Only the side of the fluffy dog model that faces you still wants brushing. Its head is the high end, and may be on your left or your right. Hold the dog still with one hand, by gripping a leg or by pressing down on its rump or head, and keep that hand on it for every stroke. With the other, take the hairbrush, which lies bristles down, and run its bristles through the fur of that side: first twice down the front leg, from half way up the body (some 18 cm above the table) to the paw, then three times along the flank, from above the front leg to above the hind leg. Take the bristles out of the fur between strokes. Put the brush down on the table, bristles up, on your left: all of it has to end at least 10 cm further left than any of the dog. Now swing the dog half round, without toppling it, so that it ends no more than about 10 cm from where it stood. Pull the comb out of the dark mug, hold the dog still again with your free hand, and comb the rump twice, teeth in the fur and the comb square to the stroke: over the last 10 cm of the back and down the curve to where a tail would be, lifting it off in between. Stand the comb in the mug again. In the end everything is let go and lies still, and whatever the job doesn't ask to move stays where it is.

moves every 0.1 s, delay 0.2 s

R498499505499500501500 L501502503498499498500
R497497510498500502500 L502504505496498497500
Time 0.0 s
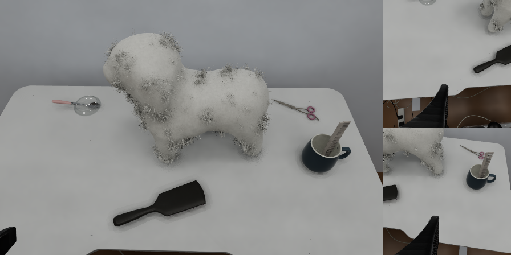C552 R573591277491562578599500512100 L428596280513571569599492489100

R489494532493499506478 L506515515488492489493
R481489552489499510478 L511524524481487482493
R474486566488500512471 L515532528477484477490
R470486571489500513480 L517535528477483475493
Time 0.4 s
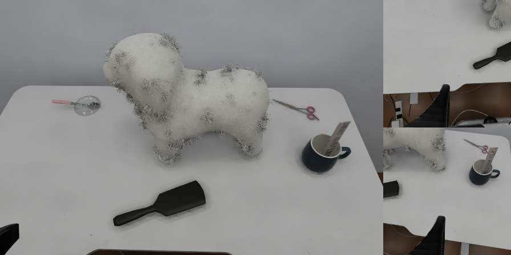C552 R572592282489568572599503512084 L429599281514576563599487494096

R468490571490502512473 L517537527477481475490
R468494570491502511481 L517537526477481476493
R466497570492502511474 L518538526476479476490
R466498569492503510482 L519539525476479477493
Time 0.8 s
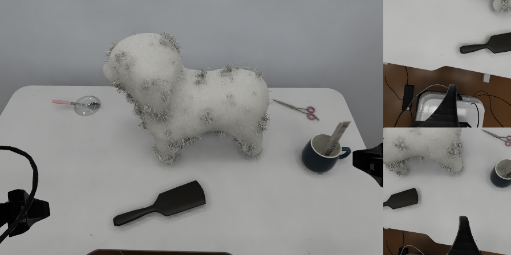C552 R562590306478578559598520510043 L435613290526588539590464523081

R465500568493503510476 L520540525476477478490
R464503568492504510483 L521540525477477479493
R464503567494504510484 L522539526477476480490
R463504567494504509491 L523539528477475481493
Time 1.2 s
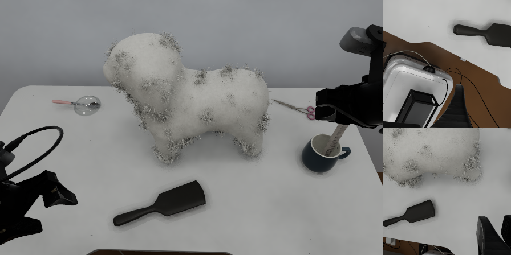C552 R553592326472582550595529505013 L442625295538590520575457551070

R464506565495504509500 L524541528477474482500
R463507564495504510500 L525542528476474482500
R463509561495504510500 L526545527476474483500
R463510560495503511500 L528546526476474483500
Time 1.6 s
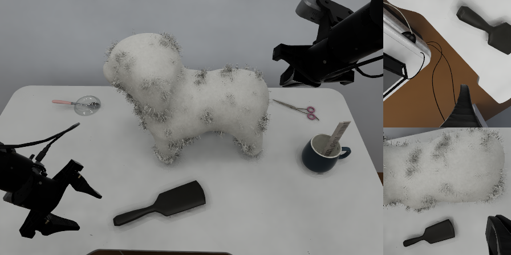C552 R541595348466582546592539498000 L449639301552585506548465580063

R465510556495503510500 L529547525477474483500
R467510552496503510500 L531548524478474483500
R478506532497502507500 L527536518483480486500
R489502514499501504500 L522524513488485489500
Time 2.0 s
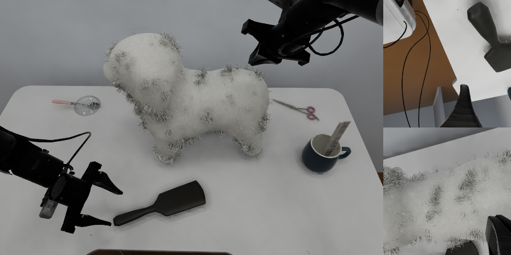C552 R530600369459580543587548492000 L458655309565576501516486598063

R496498503 L514510508494492492500
R497495502 L509502505497496495500
R498495502 L507498502499499496500
R498496501 L506497502499499497500
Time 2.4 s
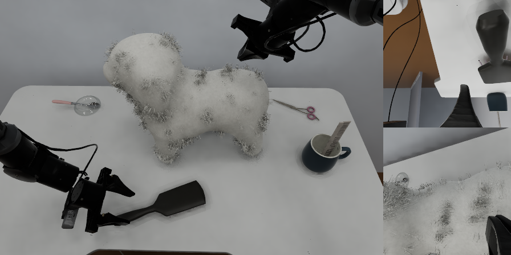C552 R527602375457580542585552489000 L463664313571571502500498600063

R498498500 L506498501499499497500
L506498501499499497500
L505498500
L503498500
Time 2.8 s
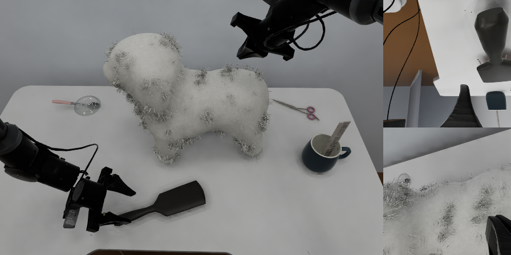C552 R526601375456579543585552490000 L464664313572569502499499600063

hold
hold
hold
hold
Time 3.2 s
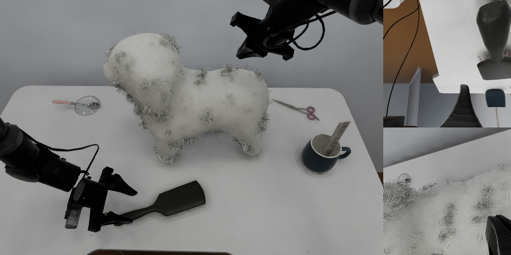C552 R526601375456579543585552490000 L464664313573569502499499600063

R501504500 L500504500
R501507501 L500508500
R501518502 L500518501
R502529502 L500526502
R503536500498500499500 L500529502
R504538498497500498500 L499529502
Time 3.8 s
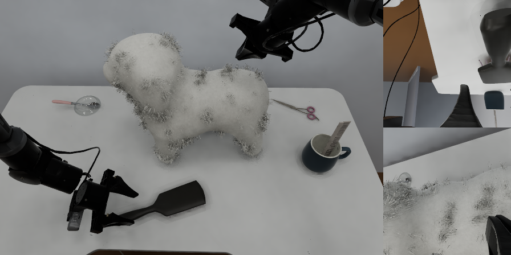C552 R525603375456579542584553490000 L465667313573568501497501600063

R505535495496500497500 L498526502
R505532492495499497500 L497523501502501502500
R506531491494499497500 L497515501502501502460
R507536488492498496500 L497509500502501502460
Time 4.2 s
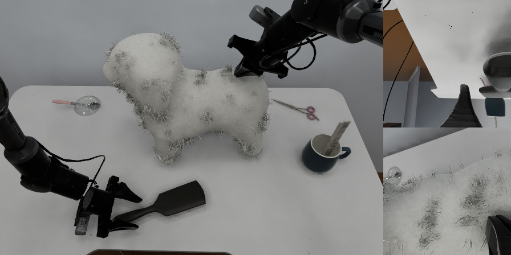C552 R526613373456581539585551488000 L466675313574567501497501600063

R507544484490498495500 L497505500501501502460
R507551480488497494500 L497504499501502502471
R508553479487497494500 L496503498501502502479
R509555478486498494500 L496503499501502502479
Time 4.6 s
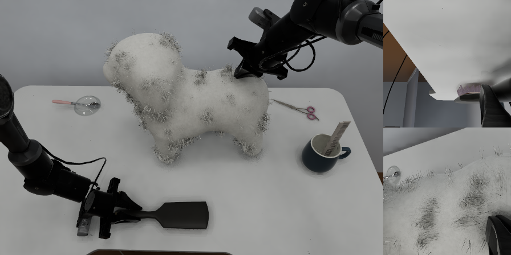C552 R526614373456581539585551489000 L466678314574567502497500600022

R509554479487498494500 L497503499501502502479
R509552480487498494500 L497503499
R509552480487498494500 L497503499
R509552480487498494500 L497503499
R509552480488498494500 L497503499
R509552480487498494500 L497502499
R509551481488498494500 L498502499
R509552480487498494500 L498502500
R509551481488498494500 L498497499
R509551480488498494500 L498493498
R509552481488498494500 L499480497502502503490
R509552480487498494500 L501467499505503504490
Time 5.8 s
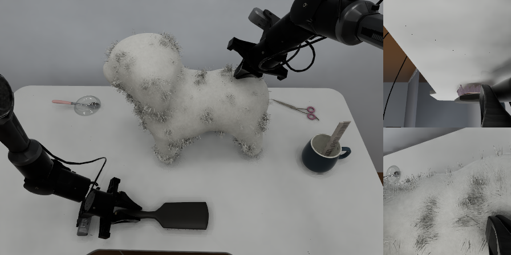C552 R526614373456581539585551489000 L466678314574567502498499600022

R509552479487498494500 L505460503513508509490
R509552480487498494500 L512455507519512511490
R509552481487498494500 L516454510524516513490
R509551480488498494500 L517453512526516513490
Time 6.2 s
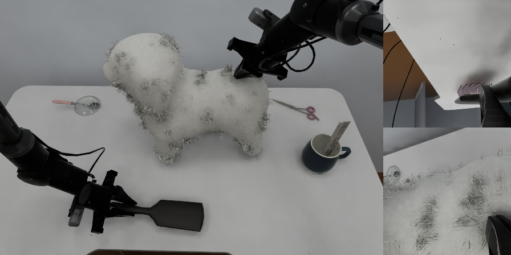C552 R526614373456581539585551489000 L463669316563577505512484598022

R509552480487498494500 L516454512527516513490
R509552480487498494500 L515454511527516513490
R509552480487498494500 L515454509527516514490
R509552480487498494500 L514453509527515514490
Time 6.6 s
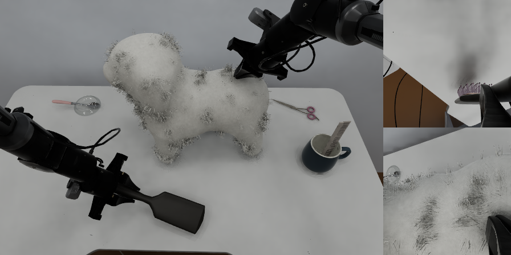C552 R526614373456581539585551489000 L466656320550585519539459582022

R509552480487498494500 L514452508527515514490
R509552480487498494500 L513451507527516514490
R509552480487498494500 L512450506527516514490
R509552480487498494500 L512449505527516515490
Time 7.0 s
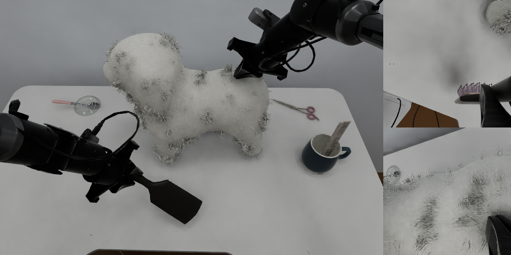C552 R526614373456581539585551489000 L468644325540585536562447558023

R509553480487498494500 L511448504527516516490
R509553480487498494500 L510447503526517517490
R509553480487498494500 L509446502526516518490
R509552480487498494500 L509445501526516518490
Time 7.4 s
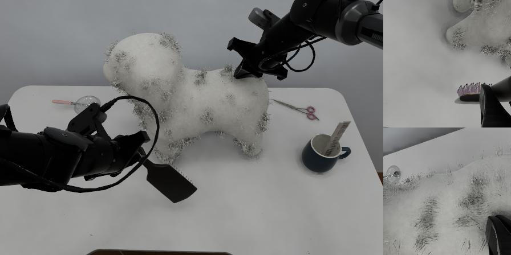C552 R526614373456581539585551489000 L471627329533576556582448524023

R509552480487498494500 L510443500526515518490
R509552480487498494500 L511440500526516519490
R509552480487498494500 L510451499521512515490
R509553480487498494500 L509461500515509510490
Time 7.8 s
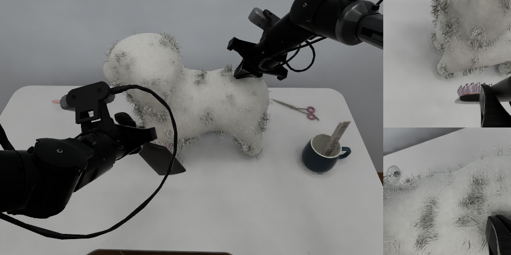C552 R526614373456581539585551489000 L472610330528564572594467493023

R509553480487498494500 L507476500508505503490
R509553480487498494500 L507486499504503498490
R509552480487498494500 L507491498501502496490
R509553480487498494500 L507493498500502495490
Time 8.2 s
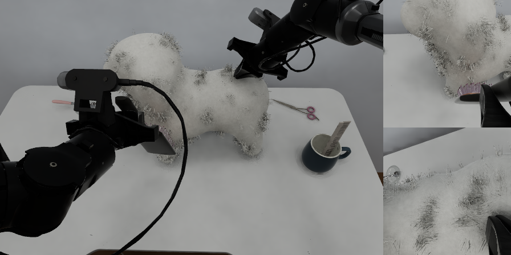C552 R526614373456581539585551489000 L473600331526555579597485479023

R509553480487498494500 L506494498500501495490
R509552480487498494500 L506494498500501495490
R509552480487498494500 L506496498499501495490
R509552480487498494500 L505497499499501496490
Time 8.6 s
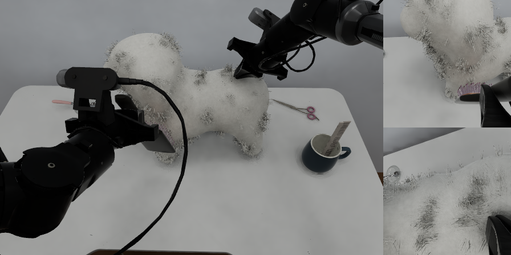C552 R526614373456581539585551489000 L473599331527554580596485478023

R509553480487498494500 L504499499499501497490
R509553480487498494500 L502501499
R509552480487498494500
R509552480487498494500
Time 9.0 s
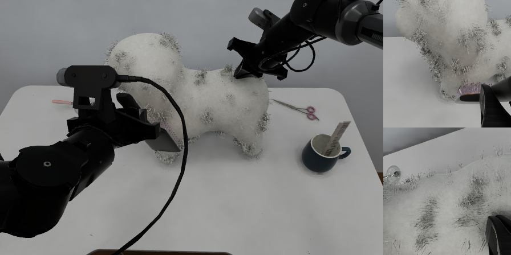C552 R526614373456581539585551489000 L475598331529554579596481477023

R509553480487498494500
R509553480487498494500
R509552480487498494500 L498504495502500499490
R509552480487498494500 L498507489504500498490
R509553480487498494500 L495508500504499499490
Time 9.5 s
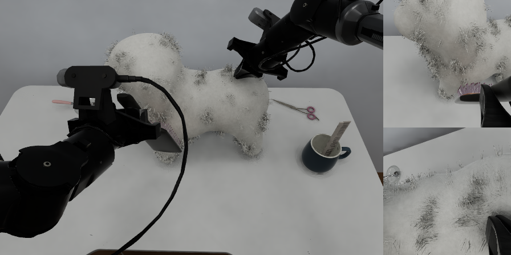C552 R526614373456581539585551489000 L475598330530553579595480477023

R509553480487498494500 L491507515505499500490
R509552480487498494500 L491506524504499501490
R509552480487498494500 L494510525
R509552480487498494500 L499531513500501504490
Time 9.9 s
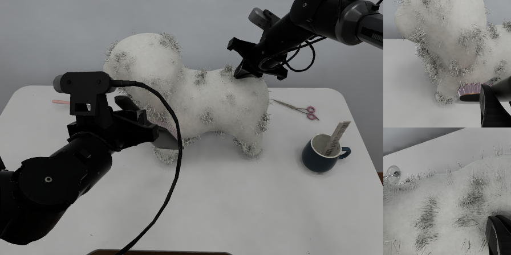C552 R526614373456581539585551489000 L474598333531548582595477478023

R509553480487498494500 L502548504499501505490
R509553480487498494500 L501560504499499505490
R509553480487498494500 L499560509500498504490
R509553480487498494500 L499558511501499504490
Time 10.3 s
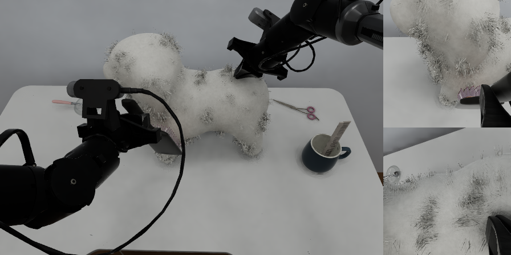C552 R526614373456581539585551489000 L475609336531551580595479477023

R509552480487498494500 L499559511501499504490
R509552480487498494500 L499549506501499503490
R509552480487498494500 L498539503
R509553480487498494500 L500516484
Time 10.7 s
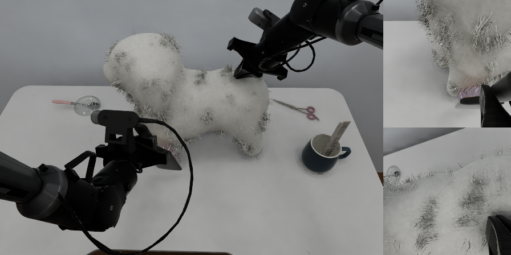C552 R526614373456581539585551489000 L475632338527555579596484478023

R509553480487498494500 L503499466503500500490
R509552480487498494500 L501469466503500499490
R509552480487498494500 L494446476503499498490
R509552480487498494500 L490428487504499498490
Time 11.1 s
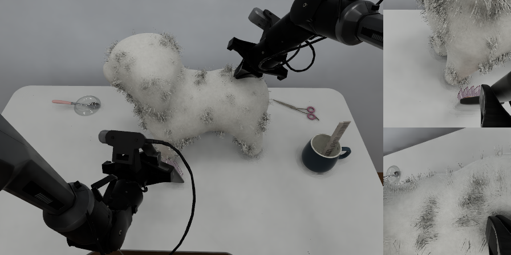C552 R526614373456581539585551489000 L477635332528554579596483477023

R509553480487498494500 L489425490503500500490
R509553480487498494500 L489436497501501501490
R509553480487498494500 L491446506500501501490
R509552480487498494500 L493467522
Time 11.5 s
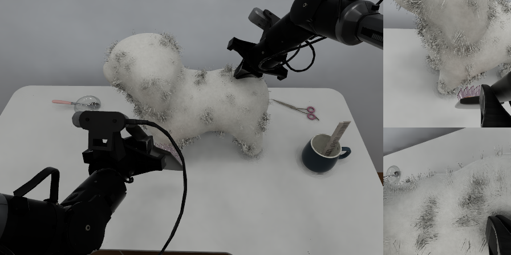C552 R526614373456581539585551489000 L475611328530549582595478478023

R509552480487498494500 L492484534
R509552480487498494500 L495508524
R509553480487498494500 L501525510500501504490
R509553480487498494500 L504545503500501504490
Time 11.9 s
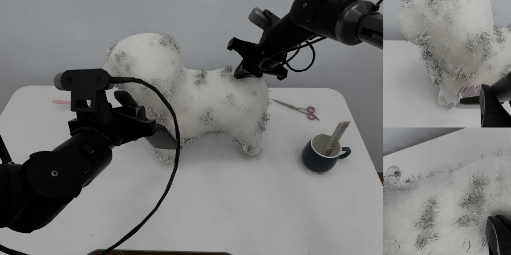C552 R526614373456581539585551489000 L473600335531548582595477478023

R509552480487498494500 L502557504500499505490
R509552480487498494500 L500558509501499504490
R509552480487498494500 L500557511502499504490
R509553480487498494500 L499557511501499504490
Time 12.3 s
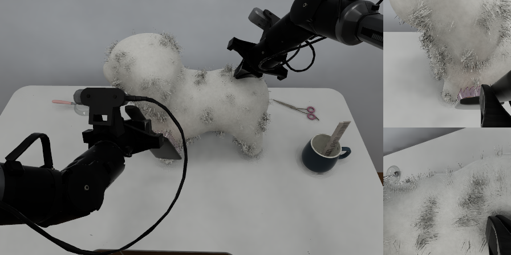C552 R526614373456581539585551489000 L475615337530552580595480478023

R509553480487498494500 L498556510501499504490
R509553480487498494500 L499537494
R509552480487498494500 L502517480
R509552480487498494500 L501487472502498497490
